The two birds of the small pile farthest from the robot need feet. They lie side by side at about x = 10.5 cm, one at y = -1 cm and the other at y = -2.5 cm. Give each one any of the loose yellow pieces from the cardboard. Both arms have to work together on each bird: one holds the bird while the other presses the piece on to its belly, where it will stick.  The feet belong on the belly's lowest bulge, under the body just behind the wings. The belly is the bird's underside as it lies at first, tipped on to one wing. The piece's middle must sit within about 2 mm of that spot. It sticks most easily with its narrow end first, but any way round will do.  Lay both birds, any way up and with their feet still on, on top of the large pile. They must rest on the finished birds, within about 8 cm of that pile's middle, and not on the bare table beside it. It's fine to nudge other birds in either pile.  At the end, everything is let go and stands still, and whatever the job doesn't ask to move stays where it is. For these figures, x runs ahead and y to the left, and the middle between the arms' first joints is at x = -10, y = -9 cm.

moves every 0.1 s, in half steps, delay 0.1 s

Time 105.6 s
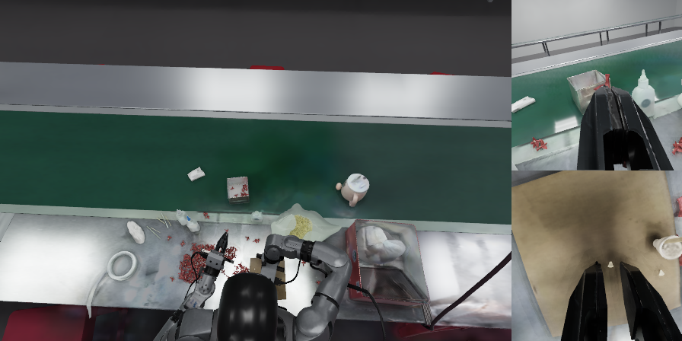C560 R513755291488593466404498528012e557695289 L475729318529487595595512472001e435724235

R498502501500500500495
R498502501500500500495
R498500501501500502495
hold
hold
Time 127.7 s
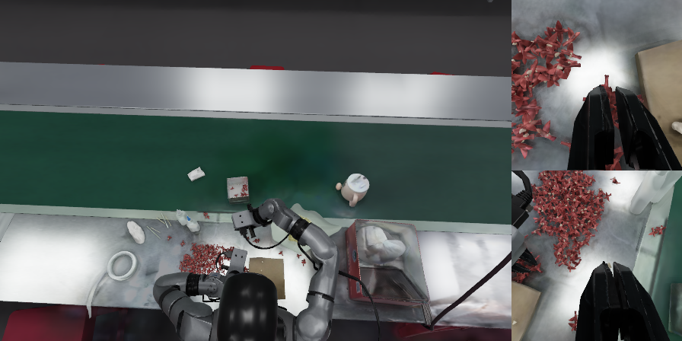C560 R484729320430570486471490595003e546685295 L485756293508582556598503481008e434717274

L502512501
L502510499
L501506498
L501504498
L501504498
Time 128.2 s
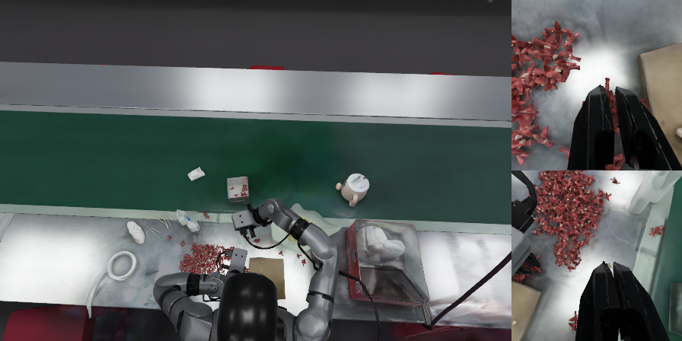C560 R484729320430570486471490595003e546685295 L485757293508582556598503481008e434717274

L503504497
hold
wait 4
L498500501
L498500499
L498500499500500500492
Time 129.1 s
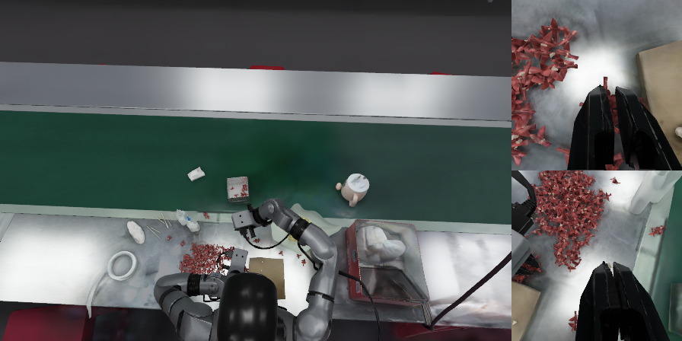C560 R484729320430570486471490595003e546685295 L486757293508583556598503481008e434717274

L498500501500498500492
hold
hold
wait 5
L494476523516504497499
L489452545531506493499
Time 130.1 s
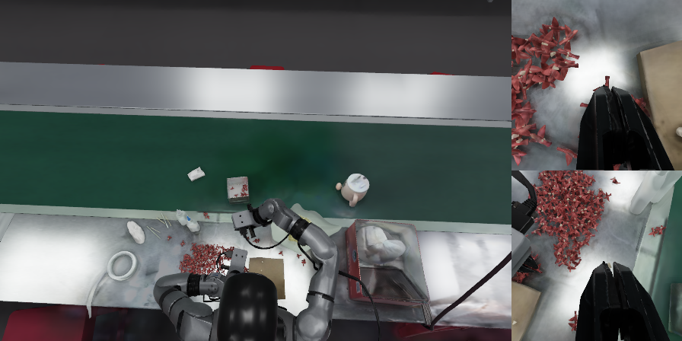C560 R484729320430570486471490595003e546685295 L485757294509582557598503482002e432715273

L477434568550510487499
L471430578559512480499
L471432569563512481499
L482428558568512482499
L488424543569512487499
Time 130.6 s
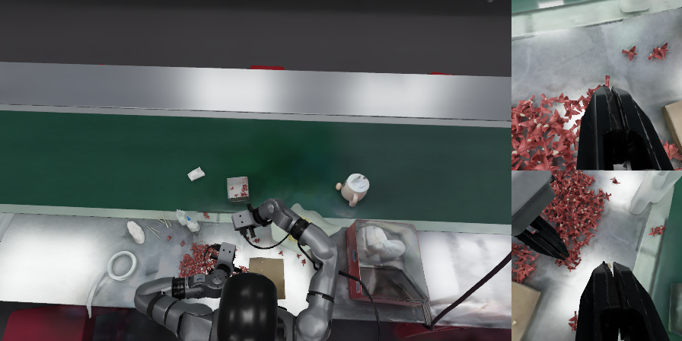C560 R484729320430570486471490595003e546685295 L478747308520553582597500476002e424708266

L486424536572510491499
L489426526571508493499e493506462
L489428520572508495499
L489424518572506497499
L488424516572508497499
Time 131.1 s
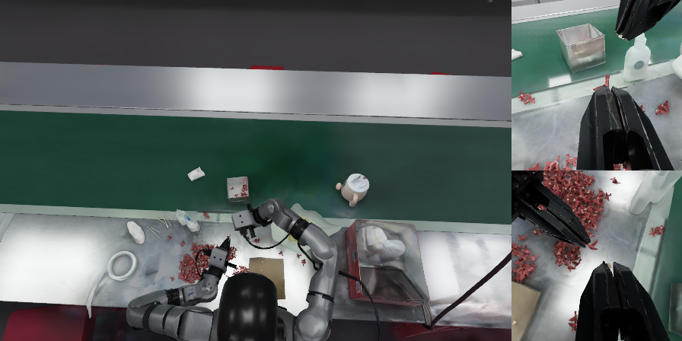C560 R484729320430570486471490595003e546685295 L475735315527507596596508473001e422708259

L494450508548506498499
L497476503523504499499
L500492500506502500499
hold
hold
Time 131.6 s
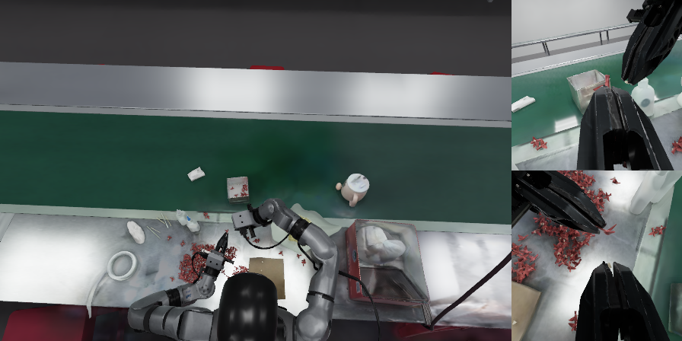C560 R484729320430570486471490595003e546685295 L475729317529487595595512472001e422709258

hold
R496500499
R491498497
R489498497
R486496494
R484496495
R486496494
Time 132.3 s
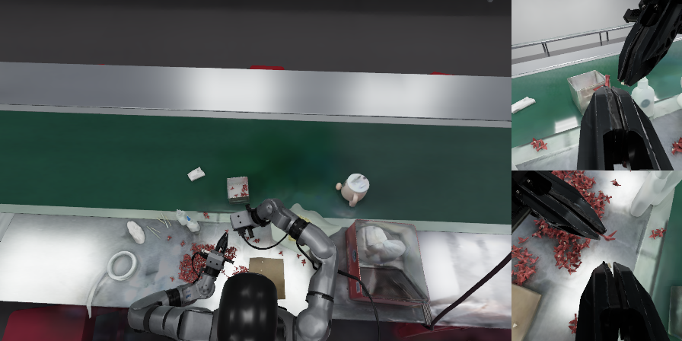C560 R483728320430571486471490595003e545684295 L475729317529487595595512472001e422709258

R486496494
R488496493
R486496494
R488496493
R490496495
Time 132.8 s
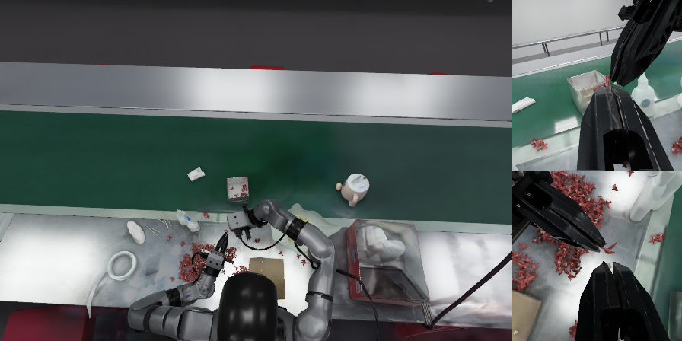C560 R480727319431571486471490595003e544684295 L475729317530487595595513472001e422709258

R492496494
R493498496
R490496495
R490496495
R490496495
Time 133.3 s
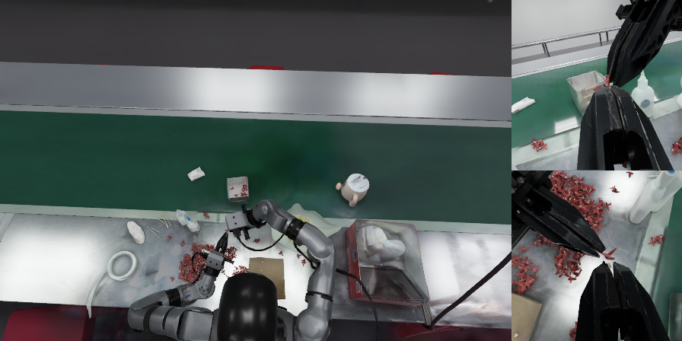C560 R479727318431571487471490595003e543683295 L475729317530487595595512472001e422709258

R494498495
R495498497
R495498497
R495498497
R497498497
R497498497
R497498497
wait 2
R498500499500500500514
R498500499500500500514
